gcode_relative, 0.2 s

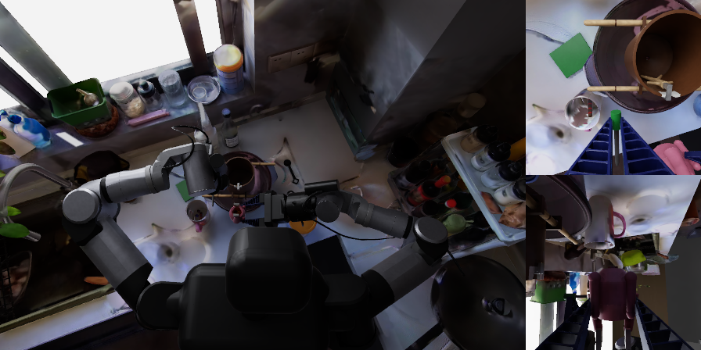R 271 38 234, 0 87 -49, -100 0 0, 49. L 354 141 251, 20 0 -98, 4 -100 1, 11. Camera 31 -7 1263, 34 -1 -94, 0 -100 2

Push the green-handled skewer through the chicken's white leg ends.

T1 G91 G1 X0.0 Y0.0 Z0.0 A0.0 B0.0 C0.0 S21.9
T2 G91 G1 X10.8 Y-37.4 Z17.0 A0.1 B0.3 C-1.0 S0.0
